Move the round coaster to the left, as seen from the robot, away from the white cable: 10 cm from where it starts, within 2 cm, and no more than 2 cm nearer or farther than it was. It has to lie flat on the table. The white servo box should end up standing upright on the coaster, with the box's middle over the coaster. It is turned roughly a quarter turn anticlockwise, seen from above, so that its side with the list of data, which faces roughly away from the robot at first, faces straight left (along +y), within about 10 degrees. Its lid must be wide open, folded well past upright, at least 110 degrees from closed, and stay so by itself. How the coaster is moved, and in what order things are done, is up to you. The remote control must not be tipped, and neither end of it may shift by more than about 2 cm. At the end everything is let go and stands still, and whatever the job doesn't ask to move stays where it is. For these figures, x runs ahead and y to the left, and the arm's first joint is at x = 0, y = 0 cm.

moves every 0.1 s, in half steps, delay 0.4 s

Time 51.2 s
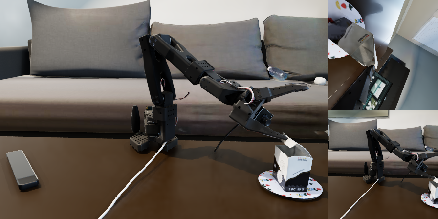C514 R555538359575543449556418512078

hold
R489506500503504497500
R478514498505508496500
R481520497505508496500
R487522495507508495500
R507518495507502497500
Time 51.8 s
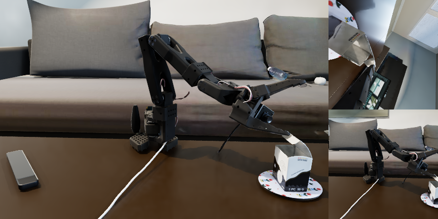C514 R555536360577537448550415514078

R524508495506498498500
R535494496505496496500
R540488499505494496500
R538494498507496497500
R538494498507496497500
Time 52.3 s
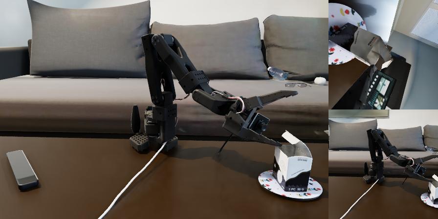C514 R554541360576538447548413507078

R532498498506496498500
R525502498506498498500
R495504498508504499500
R466502501508508499500
R448496500506512500500
